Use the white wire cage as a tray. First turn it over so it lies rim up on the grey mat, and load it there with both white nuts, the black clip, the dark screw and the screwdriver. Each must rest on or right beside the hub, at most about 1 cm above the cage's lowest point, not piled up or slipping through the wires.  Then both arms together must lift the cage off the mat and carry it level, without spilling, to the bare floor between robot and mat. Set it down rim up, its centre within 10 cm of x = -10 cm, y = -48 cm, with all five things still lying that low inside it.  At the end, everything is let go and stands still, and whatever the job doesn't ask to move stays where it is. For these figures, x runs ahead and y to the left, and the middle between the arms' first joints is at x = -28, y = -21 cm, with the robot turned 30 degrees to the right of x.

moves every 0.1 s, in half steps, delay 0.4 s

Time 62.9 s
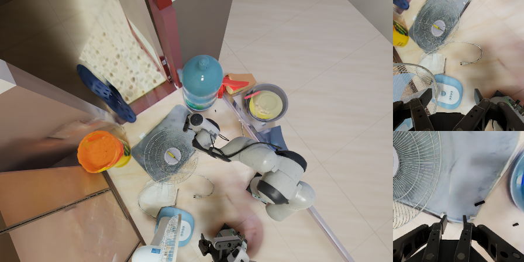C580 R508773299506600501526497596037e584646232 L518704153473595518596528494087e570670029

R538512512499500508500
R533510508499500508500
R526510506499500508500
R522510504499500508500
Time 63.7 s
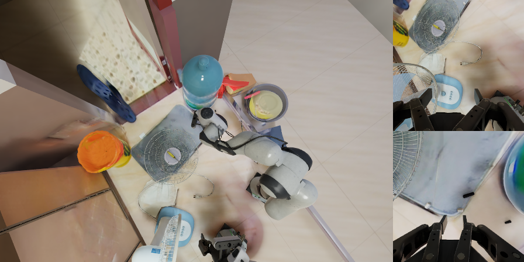C580 R518777306504600500521500598037e588646235 L518704153473595518596528494087e570670029

R514510499500502507500
R510508497500502507500
R508508497500504507500
R506506495500504507500
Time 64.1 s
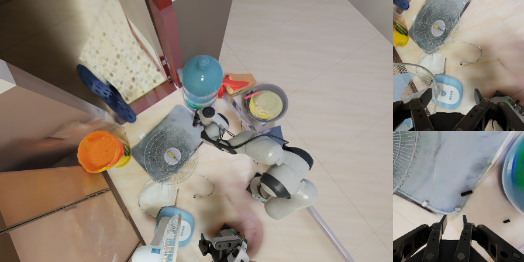C580 R520777307503600500521500598037e588646236 L518704153473595518596528494087e570670029

R508506497500504507500
R509504496
R509500496
R506496495
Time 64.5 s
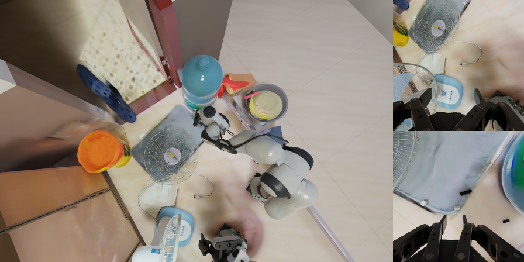C580 R520778307502600500521500598037e588646236 L518704153473595518596528494087e570670029

R502492496
R502490496
R500490497
R500494497
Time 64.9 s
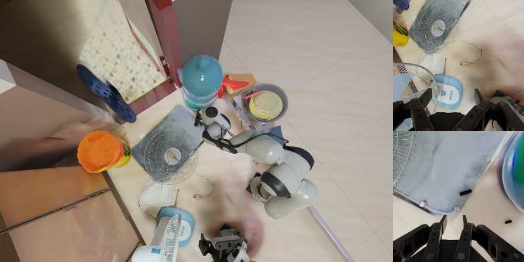C580 R521780307500600500522500598037e589646236 L518704153473595518596528494087e570670029

R500498497
hold
hold
hold
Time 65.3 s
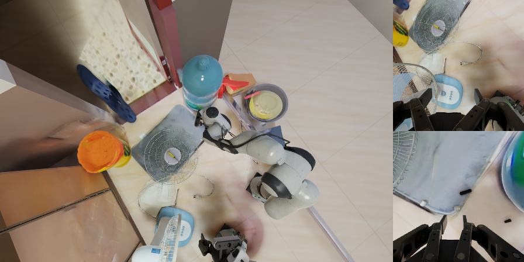C580 R521778307500600500522500598037e589645235 L518704153473595518596528494087e570670029

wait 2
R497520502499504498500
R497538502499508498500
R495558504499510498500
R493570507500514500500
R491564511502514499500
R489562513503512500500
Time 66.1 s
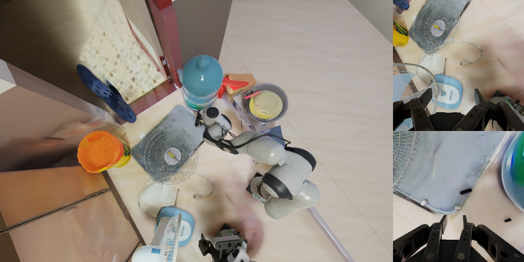C580 R522779306500600500522500598037e589645236 L518704153473595518596528494087e570670029

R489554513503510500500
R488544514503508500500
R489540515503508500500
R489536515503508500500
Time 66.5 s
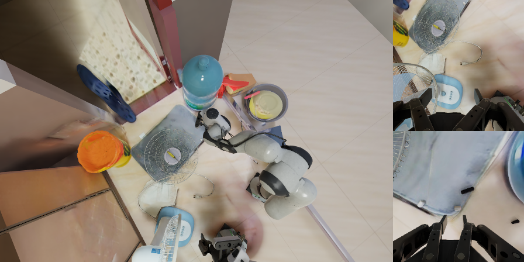C580 R523786305500600498525502597037e588648237 L518704153473595518596528494087e570670029

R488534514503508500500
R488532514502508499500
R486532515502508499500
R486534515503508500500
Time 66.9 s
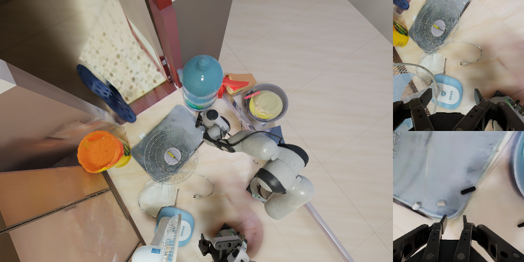C580 R523790305500600498526502597037e586650239 L518704153473595518596528494087e570670029

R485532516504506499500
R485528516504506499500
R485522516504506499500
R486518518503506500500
